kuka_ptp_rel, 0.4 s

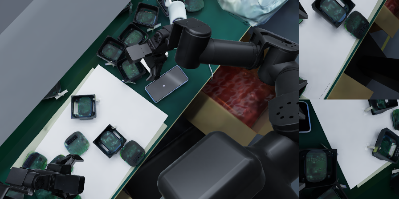R joints -35 -41 47 -115 3 58 64, 424 -106 101, 7 47 -88, 99 -13 1, 96. L joints -24 89 -47 -123 5 -14 -72, 236 279 138, -28 -32 -91, -74 67 -1, 94. Camera 167 46 1052, 15 -11 -98, -59 -81 0

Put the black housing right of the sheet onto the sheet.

R: PTP_REL {A1 -2.84, A2 1.97, A3 3.13, A4 3.35, A5 0.90, A6 -1.32, A7 1.35}
R: GRIP(96.4)
L: PTP_REL {A1 0.08, A2 1.54, A3 0.00, A4 1.06, A5 0.83, A6 -1.01, A7 0.84}
L: GRIP(94.3)
